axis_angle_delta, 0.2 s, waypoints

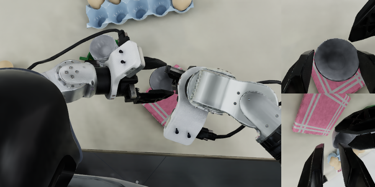R 257 -81 96, 40 41 -82, 14 85 50, 19. L 271 -44 85, 28 -81 -51, -94 -33 1, 56. Camera -17 -195 727, 36 27 -89, 12 -96 -24

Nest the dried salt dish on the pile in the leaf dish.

right position: -0.7 -0.7 1.2; rotation: 1.00 0.08 -0.02 0.5; gripper: 6.0
left position: 2.0 3.1 0.5; rotation: -0.02 0.02 1.00 6.2; gripper: 4.5
